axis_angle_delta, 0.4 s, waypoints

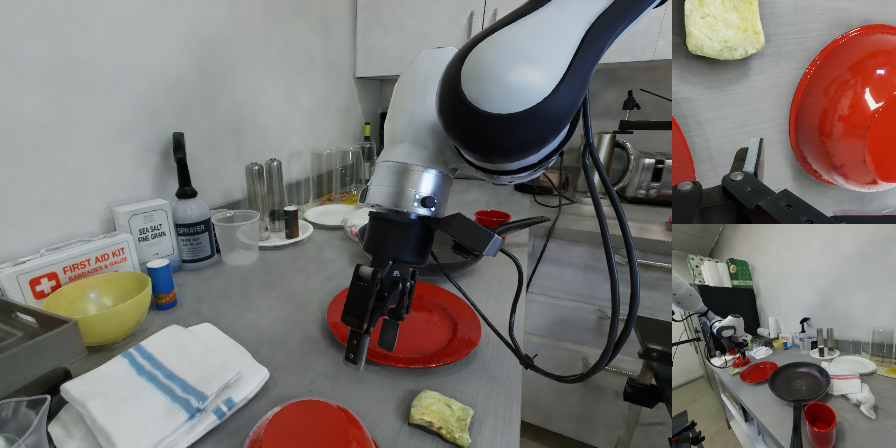R 556 294 95, 5 39 -92, 4 92 39, 84. Camera 432 584 363, 47 -82 -32, -87 -49 -1

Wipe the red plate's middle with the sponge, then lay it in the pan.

position: -5.6 -2.9 -1.0; rotation: -0.99 0.16 0.07 15.5; gripper: 8.5
